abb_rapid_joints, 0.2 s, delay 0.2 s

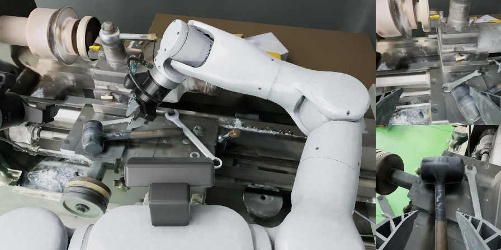R joints 8 -65 2 -87 56 45 56, 387 118 95, -10 59 -80, 99 16 -1, 46. L joints 3 28 -28 -137 -117 52 11, 350 301 177, 78 -20 -59, -26 -97 -1, 78. Camera -153 -14 676, 67 -2 -74, -1 -100 2
T_ROB_R: MoveAbsJ [8.2,-65.4,2.0,-87.2,55.6,44.9,56.2], vmax, fine, tool0;
T_ROB_R: g_MoveTo 45.6;
T_ROB_L: MoveAbsJ [2.6,28.2,-28.4,-137.5,-116.9,52.3,11.2], vmax, fine, tool0;
T_ROB_L: g_MoveTo 78.4;

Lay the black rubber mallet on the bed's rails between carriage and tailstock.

T_ROB_R: MoveAbsJ [8.2,-71.0,0.3,-84.0,56.6,44.0,54.0], vmax, fine, tool0;
T_ROB_R: g_MoveTo 45.9;
